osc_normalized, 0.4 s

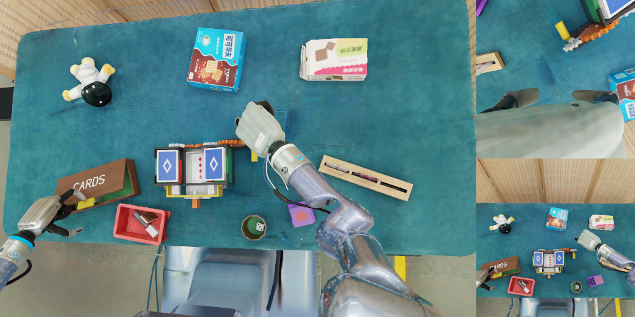R 481 -175 189, 15 -7 -99, 52 85 2, 43, tips -7 94 120, -20 138 141, -25 92 89, -46 87 89, -60 89 72. L 269 337 122, -7 -73 -68, 97 11 -22, 71, tips 31 86 126, 47 152 135, 43 85 81, 56 87 66, 71 88 55. Camera 342 -253 906, 10 19 -98, 1 -98 -19

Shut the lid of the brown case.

[0.000, 0.000, 0.000, 0.000, 0.000, 0.000, 0.19, 0.000, 0.000, 0.000, 0.000, 0.000, 0.000, 0.000, 0.000, 0.000, 0.000, 0.000, 0.000, 0.000, 0.000, 0.000, -0.076, -0.028, -0.147, 0.000, 0.044, 0.009, -0.37, 0.000, 0.000, 0.000, 0.000, 0.000, 0.000, 0.000, 0.000, 0.000, 0.000, 0.000, 0.000, 0.000, 0.000, 0.000]
